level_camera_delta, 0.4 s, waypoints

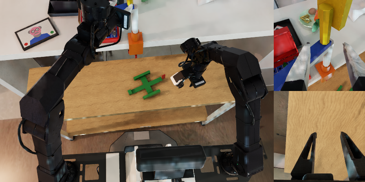R 242 795 372, -2 100 -2, -40 1 91, 39. L -44 455 487, 38 23 89, 92 0 -39, 48. Camera 705, 0 93 38, 100 0 0

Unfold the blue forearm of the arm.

R500500500500500500499 L501504501498501501501
